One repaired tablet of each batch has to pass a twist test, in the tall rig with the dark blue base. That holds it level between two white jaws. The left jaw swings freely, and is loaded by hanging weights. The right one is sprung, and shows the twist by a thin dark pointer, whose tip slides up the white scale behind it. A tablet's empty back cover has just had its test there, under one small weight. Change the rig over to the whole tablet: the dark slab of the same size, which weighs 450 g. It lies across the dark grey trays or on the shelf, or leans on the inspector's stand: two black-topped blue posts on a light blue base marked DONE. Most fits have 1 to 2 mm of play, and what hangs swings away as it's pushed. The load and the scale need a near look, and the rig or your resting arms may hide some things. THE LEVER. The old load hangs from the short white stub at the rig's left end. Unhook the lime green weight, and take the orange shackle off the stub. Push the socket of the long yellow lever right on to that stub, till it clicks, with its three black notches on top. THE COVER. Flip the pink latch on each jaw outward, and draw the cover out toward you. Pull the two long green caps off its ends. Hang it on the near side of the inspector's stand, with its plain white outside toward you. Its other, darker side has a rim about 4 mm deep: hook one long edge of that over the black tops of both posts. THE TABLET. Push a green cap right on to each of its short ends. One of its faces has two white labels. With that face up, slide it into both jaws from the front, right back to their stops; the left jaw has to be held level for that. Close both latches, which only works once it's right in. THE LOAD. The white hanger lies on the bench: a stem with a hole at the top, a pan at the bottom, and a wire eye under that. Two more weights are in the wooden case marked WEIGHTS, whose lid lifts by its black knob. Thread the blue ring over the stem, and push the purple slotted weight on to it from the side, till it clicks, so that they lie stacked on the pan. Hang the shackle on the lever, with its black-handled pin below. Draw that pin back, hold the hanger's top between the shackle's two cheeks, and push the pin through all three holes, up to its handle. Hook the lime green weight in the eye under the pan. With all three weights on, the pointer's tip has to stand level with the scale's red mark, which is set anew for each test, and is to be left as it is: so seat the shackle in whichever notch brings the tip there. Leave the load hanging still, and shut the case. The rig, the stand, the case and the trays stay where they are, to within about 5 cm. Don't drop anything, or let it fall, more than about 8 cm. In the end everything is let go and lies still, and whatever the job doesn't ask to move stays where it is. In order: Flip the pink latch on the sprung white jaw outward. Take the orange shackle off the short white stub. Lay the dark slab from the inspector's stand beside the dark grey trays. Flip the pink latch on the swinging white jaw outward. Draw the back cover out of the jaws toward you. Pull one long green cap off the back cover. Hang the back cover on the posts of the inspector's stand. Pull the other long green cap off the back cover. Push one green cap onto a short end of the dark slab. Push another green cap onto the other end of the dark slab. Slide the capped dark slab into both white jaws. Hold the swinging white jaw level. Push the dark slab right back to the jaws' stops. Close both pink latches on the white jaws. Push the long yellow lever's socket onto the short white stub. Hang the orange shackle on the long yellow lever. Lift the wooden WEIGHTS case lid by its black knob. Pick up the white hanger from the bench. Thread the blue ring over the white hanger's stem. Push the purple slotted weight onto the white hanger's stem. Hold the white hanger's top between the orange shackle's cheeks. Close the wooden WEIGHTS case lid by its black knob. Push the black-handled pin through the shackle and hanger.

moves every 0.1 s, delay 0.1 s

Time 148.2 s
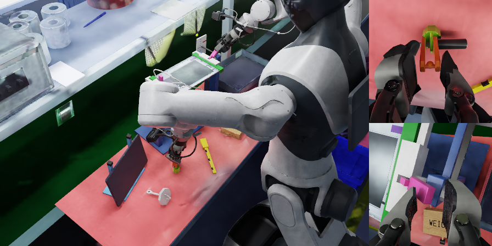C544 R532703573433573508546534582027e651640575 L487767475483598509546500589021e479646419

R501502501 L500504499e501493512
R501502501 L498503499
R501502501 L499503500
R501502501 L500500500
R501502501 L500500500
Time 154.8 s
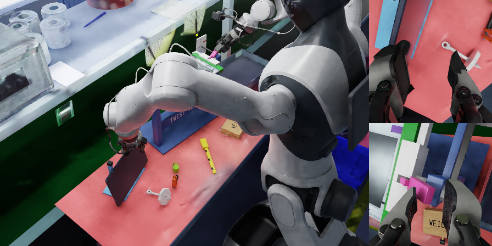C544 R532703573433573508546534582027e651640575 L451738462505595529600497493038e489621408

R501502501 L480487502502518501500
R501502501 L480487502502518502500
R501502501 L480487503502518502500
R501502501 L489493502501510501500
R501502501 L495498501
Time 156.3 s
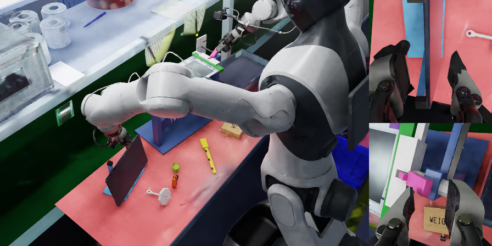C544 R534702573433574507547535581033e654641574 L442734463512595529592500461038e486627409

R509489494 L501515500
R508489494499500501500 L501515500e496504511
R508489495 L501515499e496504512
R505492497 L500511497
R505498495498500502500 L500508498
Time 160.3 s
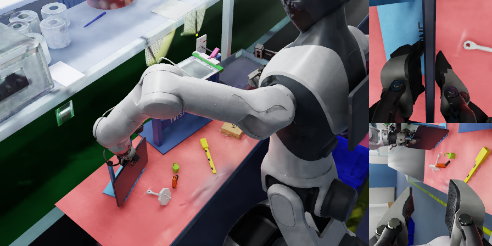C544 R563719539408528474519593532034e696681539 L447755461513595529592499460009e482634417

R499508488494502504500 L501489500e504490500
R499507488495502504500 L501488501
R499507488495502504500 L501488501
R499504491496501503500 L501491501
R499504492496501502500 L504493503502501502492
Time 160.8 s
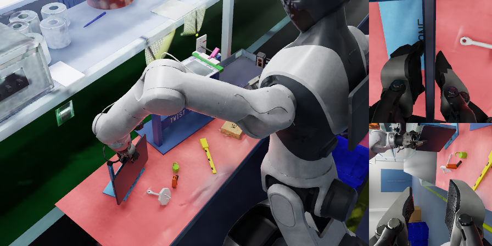C544 R562723533405519475514596523034e696683538 L448750460513595529592499460009e484630416

R499505491495502504500 L508493504503501503492
R499507488494502504500 L510493505504502502492
R499507489494503504500 L509492506504502503492
R498505489494503504500 L509492506504502503492
R498504493496502503500 L508493505503502502492
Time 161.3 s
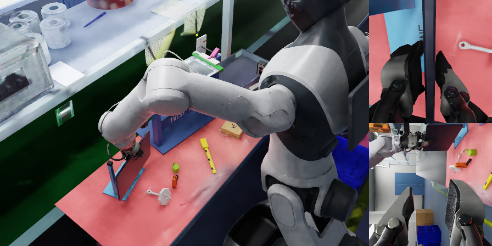C544 R562726528404513476509599514034e696686537 L451747461510594533591505459009e486626412

R498503493496502503500 L509496506504502502492
R498504491495502504500 L511497508505502504492
R498506489494502505500 L514497509505503504492
R498506490494503504500 L514497509505503504492
R498506490494503504500 L513497509506503504492
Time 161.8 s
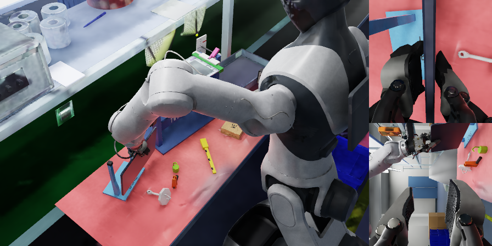C544 R562730522402504479503600504034e695692532 L456745465505591540588515455009e488624407

R499504493496502504500 L510498506504502502492
R499502498 L510497506504502502492
L511496509505503504492e503502487
R499497501 L514497509506503504492e504502485
R499498501 L514497510506503504492
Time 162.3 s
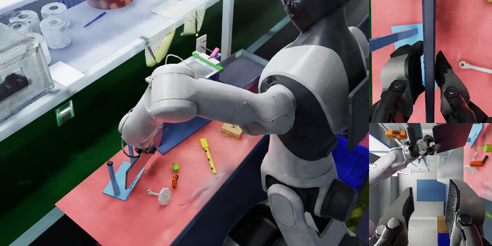C544 R561731519402500481500600500034e694696527 L462744468501588547585524453009e489624402

R499498501 L514497509506503504492
R500498501 L510497507504502503492
L510498506504502502492
L511498508505503504492
L515498508505503504492
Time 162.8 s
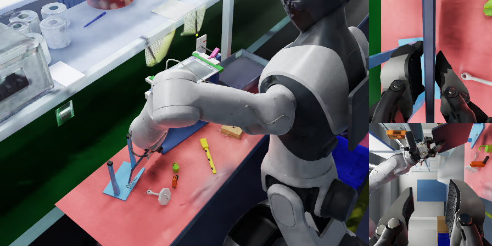C544 R561731519402499481499600500034e694696527 L466744470498584554581533452009e490624398

L515498508505503503492
L514498509506503503492
L511498507505502503492
L513498507504502503492
L513499508504503504492
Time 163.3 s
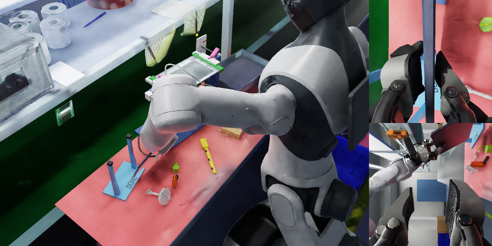C544 R561731519402499481499600500034e694696527 L473743474495579562576543451009e491626396

L515499508505503504492
L515500507505503503492
L516501507505503503492
L514501507504503503492
L516501506504503503492
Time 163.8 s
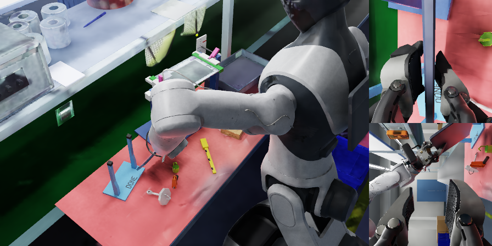C544 R561731519402499481499600500034e694696527 L479743477493573568571552452009e490628394

L515500508505503503492
L516501508504503503492
L515500508504503503492
L516500508505503503492
L516500507505503504492
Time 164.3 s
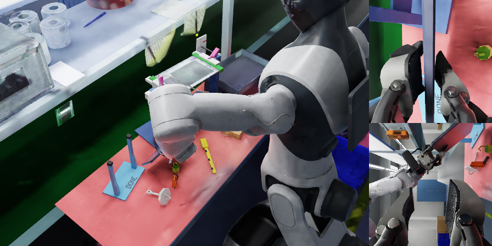C544 R561731519402499481499600500034e694696527 L486743480492568573565559452009e489631394

L512500505503502502492
L513500506503502501492
L513500508505503503492
L517501508505503503492
L516501507504503503492
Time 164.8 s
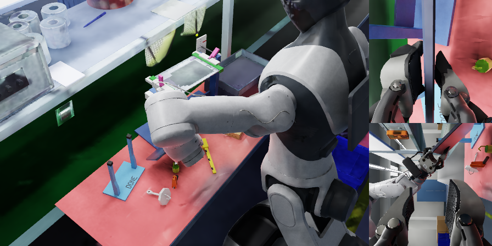C544 R561731519402499481499600500034e694696527 L492744482492562578559566454009e487636395

L517500507505503503492
L516500508505503503492
L513501505503502502492
L512499506503502502492
L514499508504503503492
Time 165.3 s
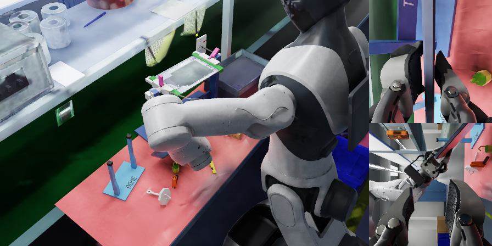C544 R561731519402499481499600500034e694696527 L498745485491556582553573456009e484642397

L517499509505504504492
L518500507505504503492
L518500507505504503492e498518499
L517500507505503503492e499520495
L509500505504501501492
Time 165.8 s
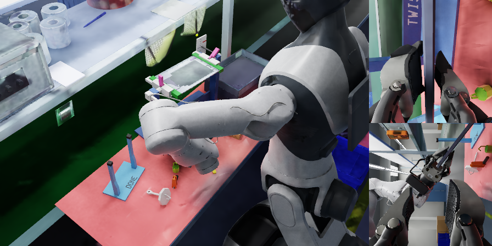C544 R561731519402499481499600500034e694696527 L506745488493549587545579459009e482648400

L510499506504502502492
L512497508505503504492
L517498508505504504492e500519496
L516498508506504504492e502521492
L513497508507503503492
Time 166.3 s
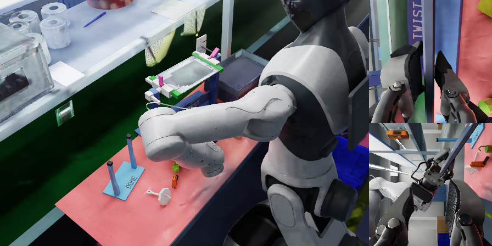C544 R561731519402499481499600500034e694696527 L511745491494542590537585463009e481655400

L510498505504502502492
L512497506504503503492e501513497
L513495508506504504492e502516496
L513494509507504504492
L513495508507503505492
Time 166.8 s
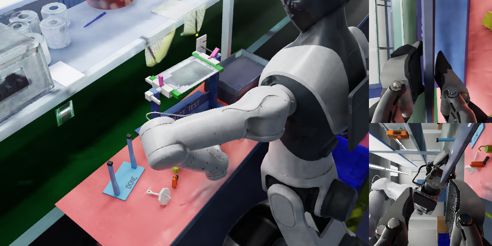C544 R561731519402499481499600500034e694696527 L516745493496534594529590468009e482662399

L512496507506503503492
L512496506506504503492e503513495
L511493508507504505492e504514493
L511491508507504505492
L510493507507504504492
